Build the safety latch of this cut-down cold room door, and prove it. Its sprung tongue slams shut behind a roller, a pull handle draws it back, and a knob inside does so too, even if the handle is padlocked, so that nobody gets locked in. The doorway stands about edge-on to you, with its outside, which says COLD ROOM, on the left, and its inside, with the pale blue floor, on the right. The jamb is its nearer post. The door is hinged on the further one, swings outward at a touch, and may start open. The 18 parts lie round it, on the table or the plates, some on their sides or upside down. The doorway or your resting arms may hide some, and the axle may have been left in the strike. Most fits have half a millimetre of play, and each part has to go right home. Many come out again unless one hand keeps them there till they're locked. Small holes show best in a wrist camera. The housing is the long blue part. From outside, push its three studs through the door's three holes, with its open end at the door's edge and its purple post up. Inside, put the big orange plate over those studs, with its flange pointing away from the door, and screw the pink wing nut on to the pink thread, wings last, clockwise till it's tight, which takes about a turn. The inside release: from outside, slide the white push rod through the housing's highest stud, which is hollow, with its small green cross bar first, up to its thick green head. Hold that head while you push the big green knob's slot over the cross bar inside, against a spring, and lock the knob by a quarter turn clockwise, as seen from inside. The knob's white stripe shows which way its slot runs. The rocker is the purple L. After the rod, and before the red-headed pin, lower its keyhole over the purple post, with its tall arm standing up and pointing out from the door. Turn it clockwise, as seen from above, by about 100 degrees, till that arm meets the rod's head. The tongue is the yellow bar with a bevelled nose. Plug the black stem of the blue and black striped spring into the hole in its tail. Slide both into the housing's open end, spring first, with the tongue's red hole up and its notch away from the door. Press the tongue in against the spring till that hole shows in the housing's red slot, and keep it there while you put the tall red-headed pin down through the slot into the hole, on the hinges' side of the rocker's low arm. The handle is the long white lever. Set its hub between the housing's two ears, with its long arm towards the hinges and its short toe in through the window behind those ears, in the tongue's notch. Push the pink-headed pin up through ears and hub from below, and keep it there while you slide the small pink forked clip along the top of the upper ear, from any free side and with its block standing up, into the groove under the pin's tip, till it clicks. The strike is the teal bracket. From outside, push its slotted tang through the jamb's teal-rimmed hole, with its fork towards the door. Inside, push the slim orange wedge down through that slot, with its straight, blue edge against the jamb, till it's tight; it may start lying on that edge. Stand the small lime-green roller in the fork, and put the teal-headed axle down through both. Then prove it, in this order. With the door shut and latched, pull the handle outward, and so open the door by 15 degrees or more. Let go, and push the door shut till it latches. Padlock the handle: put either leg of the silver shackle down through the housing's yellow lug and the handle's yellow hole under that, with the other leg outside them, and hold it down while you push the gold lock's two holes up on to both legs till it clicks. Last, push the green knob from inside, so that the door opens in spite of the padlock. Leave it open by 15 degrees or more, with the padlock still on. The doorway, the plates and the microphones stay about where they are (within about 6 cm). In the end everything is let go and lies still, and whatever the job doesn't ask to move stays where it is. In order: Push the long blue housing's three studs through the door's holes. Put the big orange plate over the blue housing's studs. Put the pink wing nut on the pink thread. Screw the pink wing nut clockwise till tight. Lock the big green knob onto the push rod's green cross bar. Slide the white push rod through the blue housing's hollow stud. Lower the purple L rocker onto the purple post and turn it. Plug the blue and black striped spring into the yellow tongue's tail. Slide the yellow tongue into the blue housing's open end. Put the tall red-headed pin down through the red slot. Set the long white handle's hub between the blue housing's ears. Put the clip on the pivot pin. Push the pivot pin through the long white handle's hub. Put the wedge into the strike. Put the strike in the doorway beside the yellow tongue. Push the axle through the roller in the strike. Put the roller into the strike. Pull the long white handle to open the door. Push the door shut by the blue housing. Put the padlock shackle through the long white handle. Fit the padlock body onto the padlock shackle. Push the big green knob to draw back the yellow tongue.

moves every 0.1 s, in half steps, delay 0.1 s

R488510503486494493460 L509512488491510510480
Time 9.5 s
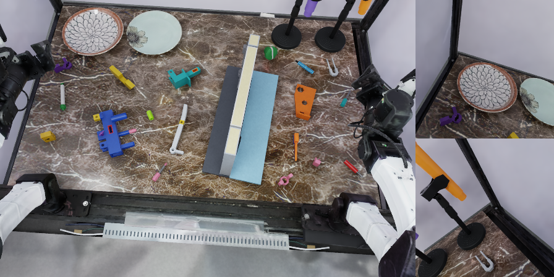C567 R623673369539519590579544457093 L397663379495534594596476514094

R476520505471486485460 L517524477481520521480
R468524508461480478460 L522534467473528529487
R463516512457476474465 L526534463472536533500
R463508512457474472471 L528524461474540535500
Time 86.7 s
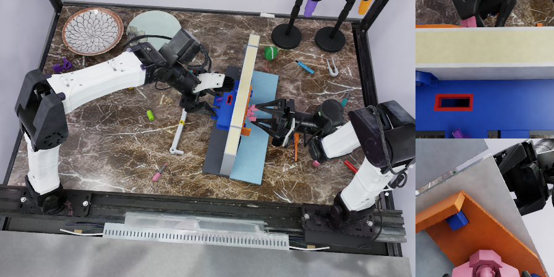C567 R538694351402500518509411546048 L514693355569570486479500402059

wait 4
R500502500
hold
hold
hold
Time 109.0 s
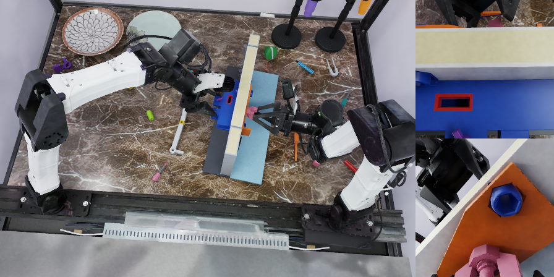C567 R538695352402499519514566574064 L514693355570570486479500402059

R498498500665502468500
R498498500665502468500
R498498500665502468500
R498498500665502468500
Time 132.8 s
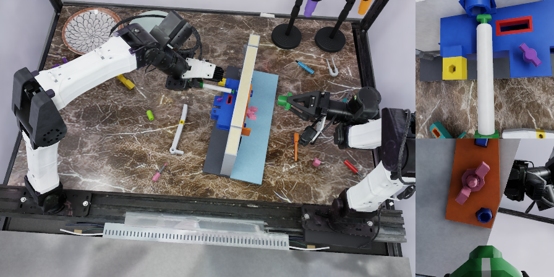C567 R560689358402501520494403476045 L502689370554584510478525406016

L504496506
L504496506
L504496506
L504496506
L504496504
L502496504
hold
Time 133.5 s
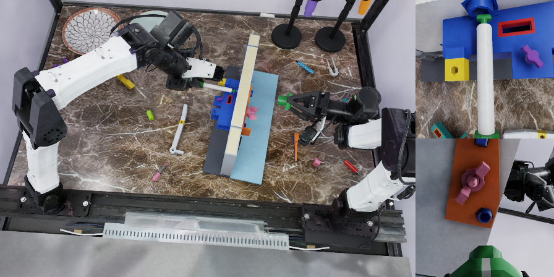C567 R560689358402501520494403476045 L502689370554583510478525406016

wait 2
L502500500
hold
L504500500500498502490
L506500500
L508500500
L508502498
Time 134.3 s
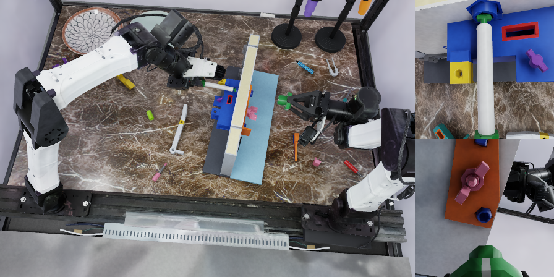C567 R560689358402501520494403475045 L503689371555583510479526406016

L506500496
L504500496
hold
hold
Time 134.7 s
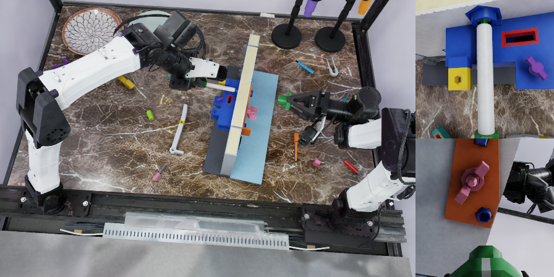C567 R560689358402501520494403475045 L504689370555583510479526406016

hold
hold
L502500498
L506502498
L508502498
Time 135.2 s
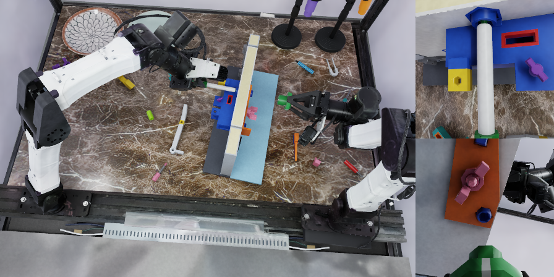C567 R560689358402501520494403475045 L505689370554583511479526406016

L510502498
L510504498
L510502498
L506502498
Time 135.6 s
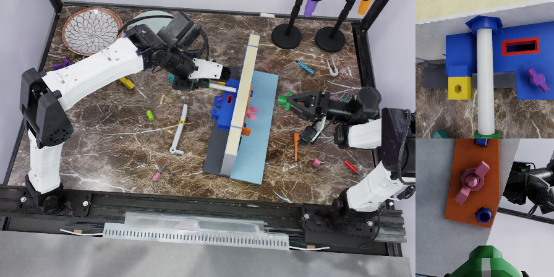C567 R560689358402501520494403475045 L506689370554583511479526406016

hold
hold
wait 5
L510502498
L522504493498498502490
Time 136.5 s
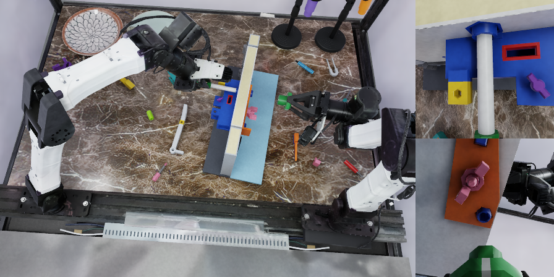C567 R560689358402501520494403475045 L507689370554583511479526406016

L534504490
L539504488
L537504488
L534504490
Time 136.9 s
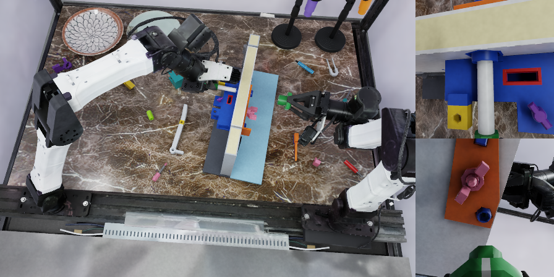C567 R560689358402501520494403475045 L513689368554583511479526406016

L534504490
L532504490
L522504493
L518504493
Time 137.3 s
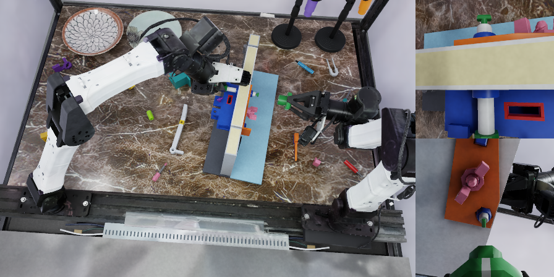C567 R560689358402501520494403475045 L519689367554583511479526406016

L514504495498500502490
L514502495
L516502495
L516502497500502500490
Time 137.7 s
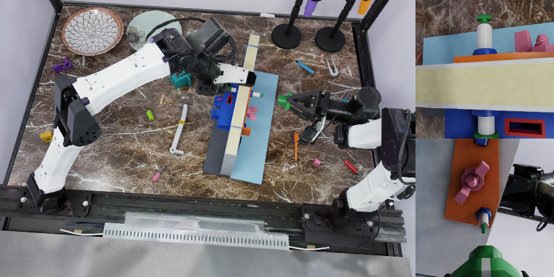C567 R560689358402501520494403475045 L521689366553584511479525406016

L520502495
L524502495
L524500495
L524500497504502494490
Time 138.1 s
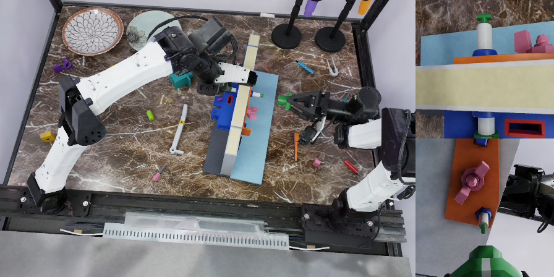C567 R560689358402501520494403475045 L521689366552585510479524405016

L524500497504502494490
L524500497504502494490
L524502495504502494490
L524502495504502492490
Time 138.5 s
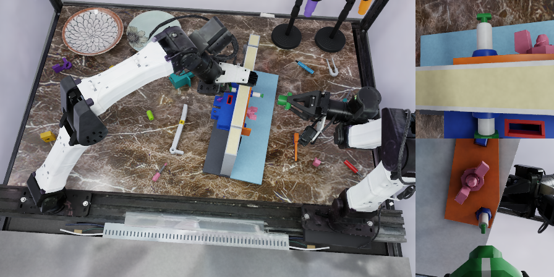C567 R560689358402501520494403475045 L522689366551585510479524405016

L522500497502502492490
L520500497502502494490
hold
hold
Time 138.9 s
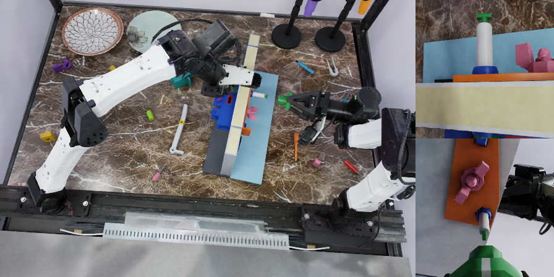C567 R560688358402501520494403475045 L524689366553584512479526406016

hold
R504498506504506500490
R507496512510510500490
R496496510510508500490
R486500509508506500490
R478504507
R476504507
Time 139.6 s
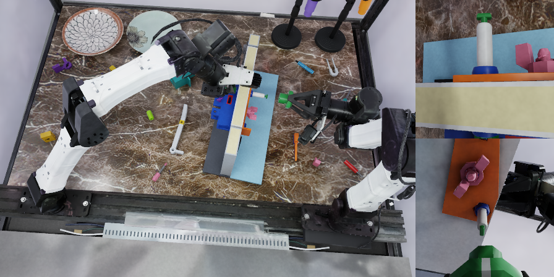C567 R560688359402500522494404472045 L524689366553584511479526406016

R474506505500502500490
R476506505
R476506507
R478506507496502500490
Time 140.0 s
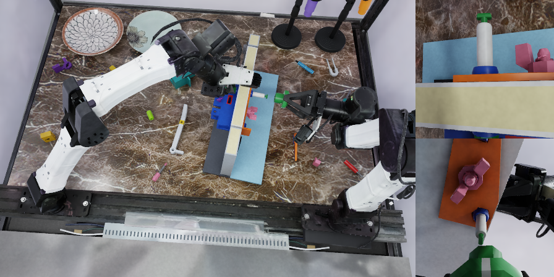C567 R557688359402500522494405470045 L524689366553584511479526406016

R484506507
R490506506
R492506506
R494506504
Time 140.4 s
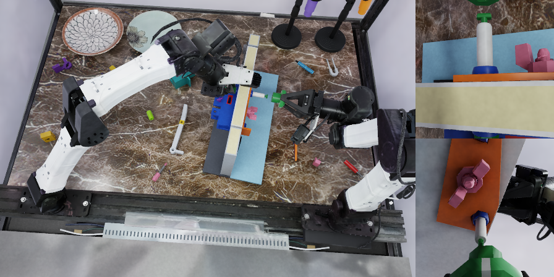C567 R555688359402500522494405470045 L524689366554584511479525406016

R494506504
R496506502
R498504502
hold
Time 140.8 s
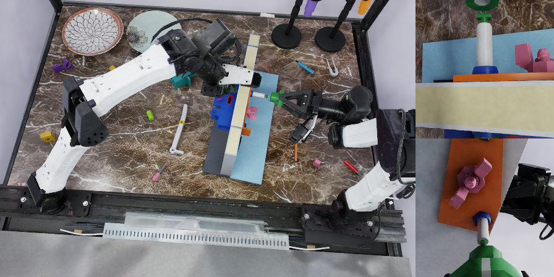C567 R554688360403500523493404471045 L524689366554584511479525406016

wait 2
R498504500
R496506500
R494506500
R492506500502498498490
R494500500502498500490
